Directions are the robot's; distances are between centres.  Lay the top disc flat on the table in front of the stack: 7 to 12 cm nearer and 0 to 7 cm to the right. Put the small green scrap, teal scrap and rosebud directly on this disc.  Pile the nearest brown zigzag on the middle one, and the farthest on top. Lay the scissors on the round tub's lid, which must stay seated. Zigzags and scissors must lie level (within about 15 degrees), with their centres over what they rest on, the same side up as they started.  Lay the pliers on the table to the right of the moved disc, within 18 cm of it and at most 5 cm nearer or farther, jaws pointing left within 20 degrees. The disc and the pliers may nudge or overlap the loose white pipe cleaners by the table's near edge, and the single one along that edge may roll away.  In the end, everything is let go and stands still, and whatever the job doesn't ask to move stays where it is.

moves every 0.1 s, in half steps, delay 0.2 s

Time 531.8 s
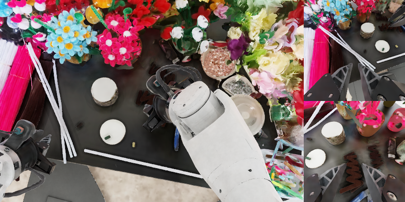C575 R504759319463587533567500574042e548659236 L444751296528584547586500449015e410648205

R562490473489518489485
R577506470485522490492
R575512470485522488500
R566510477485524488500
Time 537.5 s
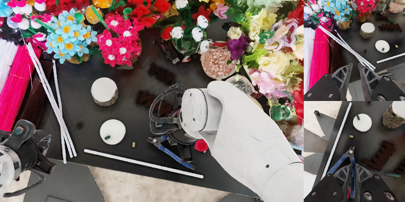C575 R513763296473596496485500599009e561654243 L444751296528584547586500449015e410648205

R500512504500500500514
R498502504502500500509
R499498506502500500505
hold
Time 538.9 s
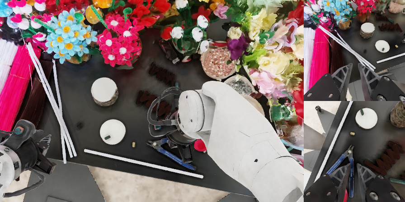C575 R513765297473596496484500599017e559654245 L444751296528584547586500449015e410648205

R515470494501530506515
R535482488501542506515
R543488487503550506508
R548496483501556506500
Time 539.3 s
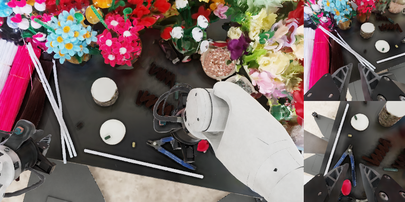C575 R517758297470595502503499600035e567654237 L444751296528584547586500449015e410648205

R542500483501558508500
R539500486501556508500
R535500486501552508500
R529500487501544506500
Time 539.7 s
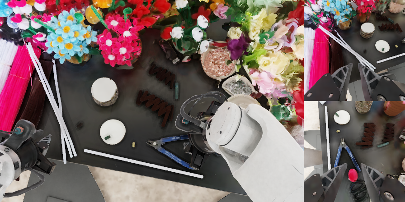C575 R526758295470594516544499590039e571656224 L444751296528584547586500449015e410648205

R527502487500538504500
R515502492500522504500
R501500494500506502500
hold
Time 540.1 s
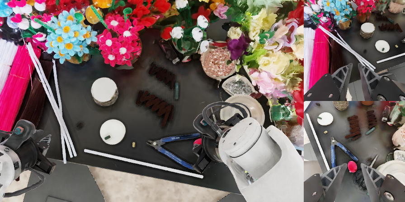C575 R532758294472593524565499576039e570657216 L444751296528584547586500449015e410648205

hold
hold
hold
hold
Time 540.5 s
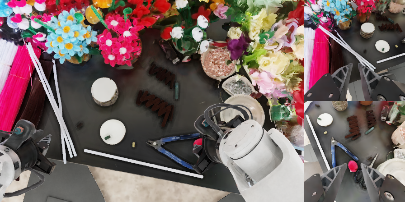C575 R531758293472593525566500575039e570657215 L444751296528584547586500449015e410648205

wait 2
R498516502500498500500
R496532502500494500500
R498532502498492500500
R500528500
R500520502
R500516500
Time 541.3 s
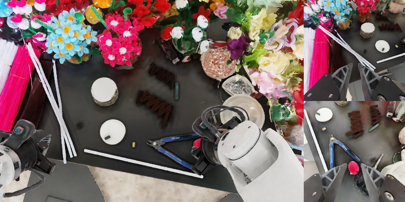C575 R531764294471593523563500578039e568658218 L444751296528584547586500449015e410648205

R502508502502498500462
R500504502502498500462
R500502500500500498477
R502502500500500498484
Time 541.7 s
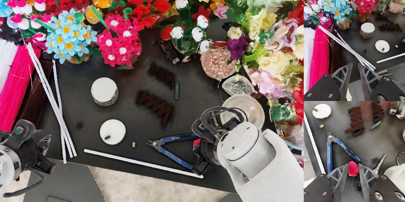C575 R530765294470592524562500578017e567658219 L444751296528584547586500449015e410648205

R502502500500500500484
R502502500500500500484
R504490498
R504480498
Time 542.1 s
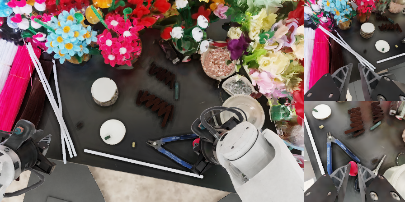C575 R530765294470592524562500578017e567658218 L444751296528584547586500449015e410648205

R502466498500500500486
R500458500500500500489
R498472502500498500489
R498490500500500502489
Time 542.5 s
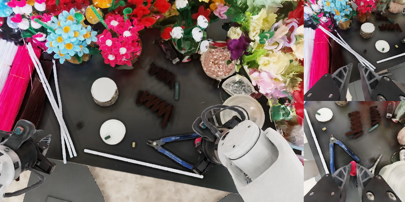C575 R531759294471593524563499578012e569657217 L444751296528584547586500449015e410648205

hold
hold
hold
hold
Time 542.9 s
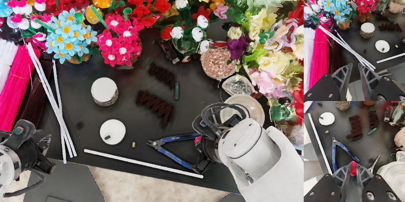C575 R531758294471593524563500578012e569657216 L444751296528584547586500449015e410648205

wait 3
R478500504500502500490
R455500509500506500490
R417498515500508500490
R399498517500508500490
R378496521500508502490
R374496525500512500490
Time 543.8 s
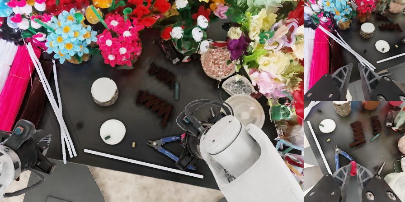C575 R516758296472593525567500574012e560660218 L444751296528584547586500449015e410648205

R374494525500512500490
R380496523500510500490
R404502520500510500490
R449502509e460496518 Le500500500
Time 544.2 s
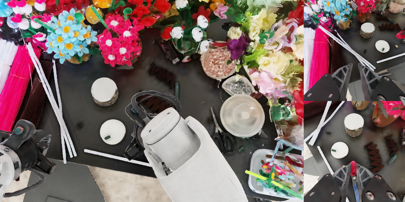C575 R491757301475593528573499568012e543662223 L444751296528584547586500449015e410648205

R461504508500506500490
R475504509e478496516 Le500500500
R480498504e496498515 Le500500500
R492512505
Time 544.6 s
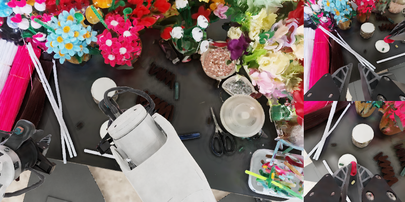C575 R481758303475593529576500564012e534661226 L444751296528584547586500449015e410648205

R492512503e492496517 Le500500500
R492504501e499498512 Le500500500
R498498504e507498511 Le500500500
R490512505500502498490
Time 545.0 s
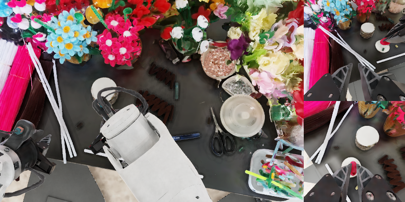C575 R480759303475593529577500564012e533661229 L444751296528584547586500449015e410648205

R490520505
R492520503
R502512504500500500525
R500502502500500500525
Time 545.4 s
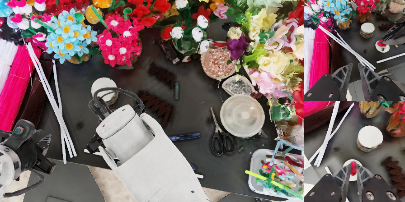C575 R479763303476593529577500564012e531660231 L444751296528584547586500449015e410648205

R500502500500500500517
hold
hold
hold
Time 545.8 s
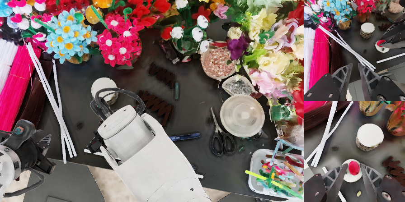C575 R479763304476593529577500564035e531660232 L444751296528584547586500449015e410648205

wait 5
R500472500
R500446500
R519446494502512500500
R541458486504524500500
R579478471504534502500 L521500510498496500516
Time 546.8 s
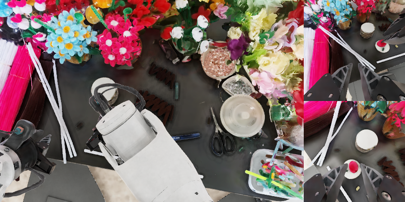C575 R480755304478593530579499561035e534661226 L444751296528584547586500449015e411648205

R605490463504538502500 L544500519498492500516
R626496456502542500500 L580496534500492498525
R624494457502546502500 L593496538500490498517
R628494456504550502500 L612496548500488498515
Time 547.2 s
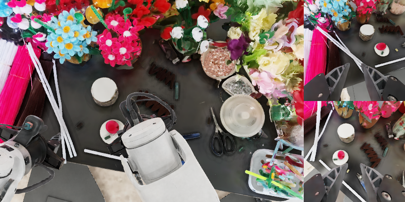C575 R500751298486591538593498537035e538662209 L452751299525585547588500453039e417652208

R630494454504550502500 L620498550498488498508
R624494457504548500500 L624496551498488498500
R616496459504548500500 L618498550498488498500
R591496466504546502500 L620500552498488498500
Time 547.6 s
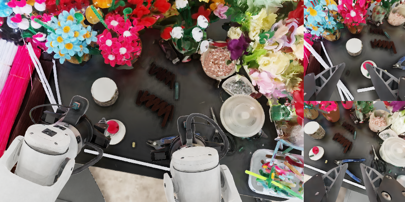C575 R523749292498590544600499506035e539659195 L472750308521585548592499461053e432658213

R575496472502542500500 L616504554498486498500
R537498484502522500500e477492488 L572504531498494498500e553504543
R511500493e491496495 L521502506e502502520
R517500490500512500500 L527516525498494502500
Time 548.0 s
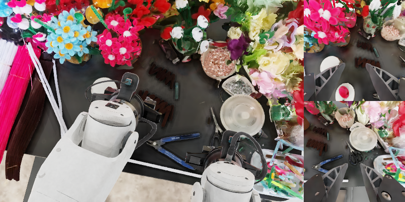C575 R541749286512589545597499475035e533656188 L497750319519585549595496469053e451662225

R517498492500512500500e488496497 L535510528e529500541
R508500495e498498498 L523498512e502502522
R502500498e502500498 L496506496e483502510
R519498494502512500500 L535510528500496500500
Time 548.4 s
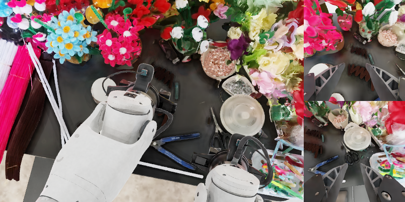C575 R543748285514589544595500470035e531656187 L500752322517586548596497472053e455662232

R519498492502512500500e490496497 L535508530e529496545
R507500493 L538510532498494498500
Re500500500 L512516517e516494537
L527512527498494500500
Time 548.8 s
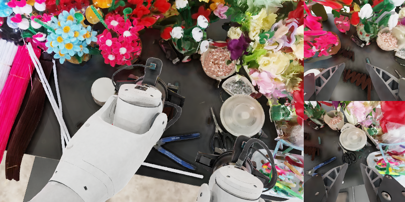C575 R546748284517588544594500465035e530656187 L505755327515586549597497475053e458661239

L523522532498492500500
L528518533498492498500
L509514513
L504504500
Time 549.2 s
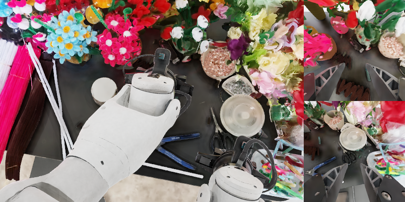C575 R546748284517588544594500465035e530655187 L510757333514586549598496480053e463659247

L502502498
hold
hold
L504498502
